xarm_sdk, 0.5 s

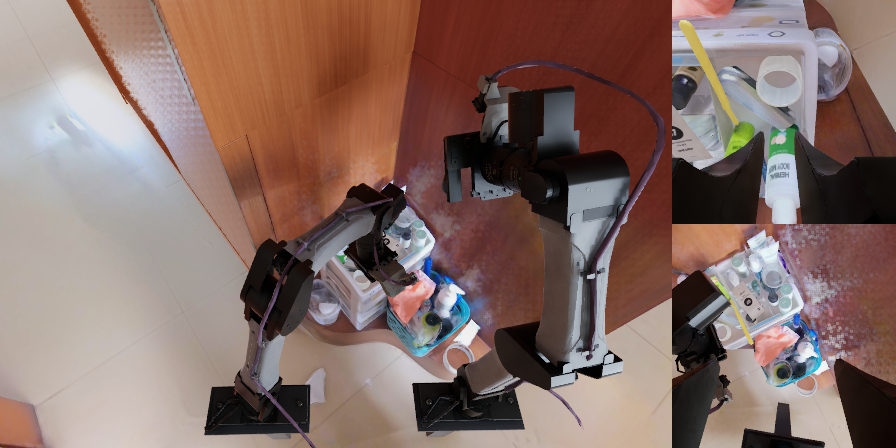R 277 -180 667, 76 13 -64, 17 -99 0, 87. L 292 -10 349, -12 -10 -99, -57 82 -2, 22. Camera -146 43 1160, 57 1 -82, -1 -100 -2
right.set_servo_cartesian([277.1, -180.0, 667.5, -179.9, -50.4, 9.8])
right.set_gripper_position(850)
left.set_servo_cartesian([291.5, -9.8, 348.9, -179.1, -8.8, -145.2])
left.set_gripper_position(219)

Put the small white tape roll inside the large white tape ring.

right.set_servo_cartesian([275.4, -180.3, 671.8, -180.0, -51.3, 9.9])
left.set_servo_cartesian([304.9, -29.6, 330.1, -177.0, -8.1, -154.5])
left.set_gripper_position(206)
